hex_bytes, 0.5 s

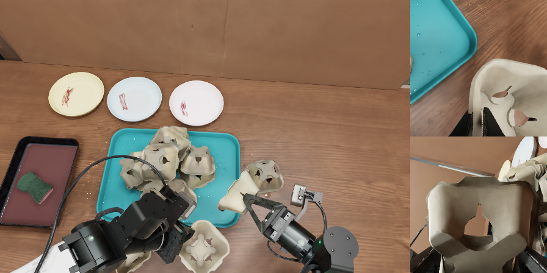R 106 611 173, -74 8 66, 23 96 14, 61. L -24 694 125, 66 73 20, 65 -41 -65, 8. Camera 847, 2 88 47, 100 -2 0

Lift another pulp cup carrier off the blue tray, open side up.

8017F98097FB8067EDC687727B690F7B08577C8FFF
